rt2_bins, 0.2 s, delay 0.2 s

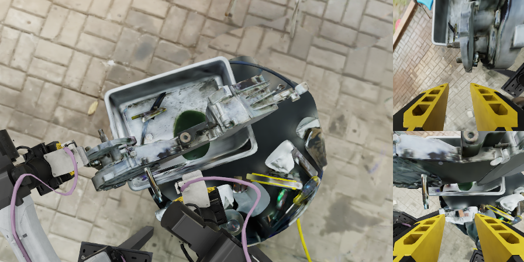R 222 47 272, 46 22 -86, 45 -89 1, 51. L 261 362 275, 35 -21 -91, -81 -55 -19, 36. Camera 241 48 1193, 14 2 -99, 15 -99 0

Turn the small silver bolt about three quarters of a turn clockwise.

0 127 143 124 128 126 134 121 128 128 128 128 128 127 157
